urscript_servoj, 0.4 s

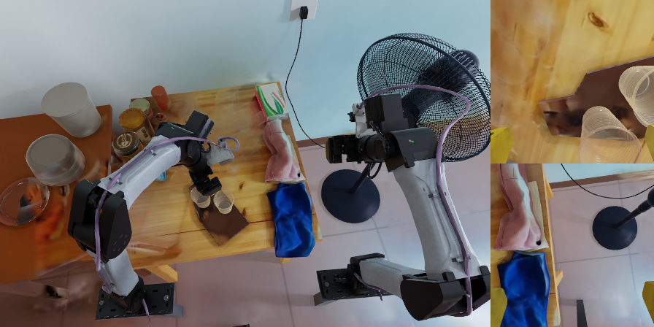R joints 5 70 81 -70 2 4, 281 -293 252, 51 1 -86, 0 -100 -1, 94. L joints -31 107 86 -59 8 36, 324 93 94, 9 -21 -97, -93 -38 0, 94. Camera -99 -6 903, 49 -2 -87, -7 -100 -2
servoj([0.0823, 1.2231, 1.4145, -1.2233, 0.0353, 0.0755]) # right
rq_move(2) # right
servoj([-0.5337, 1.8629, 1.5079, -1.0310, 0.1322, 0.6347]) # left
rq_move(2) # left

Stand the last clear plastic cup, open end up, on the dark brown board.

rq_move(0) # right
servoj([-0.1747, 1.7865, 1.1239, -0.2824, 0.4597, 0.6901]) # left
rq_move(1) # left
